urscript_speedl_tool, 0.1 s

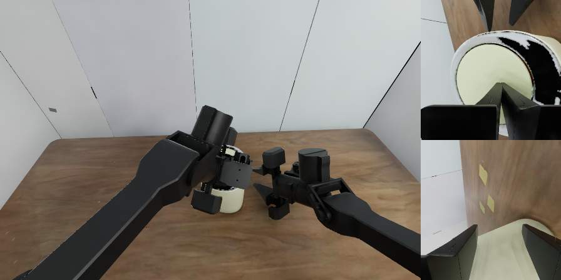R 128 495 354, -57 51 64, 15 84 -53, 44. L 28 409 320, 33 76 56, -23 64 -73, 0. Camera 574, -1 69 72, 100 1 0

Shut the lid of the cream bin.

speedl(in_tool([0.000, 0.000, 0.000, 0.00, 0.00, 0.00]), a=5) # right
rq_move(147) # right
speedl(in_tool([-0.002, 0.008, 0.005, 0.03, 0.00, 0.00]), a=5) # left
rq_move(255) # left
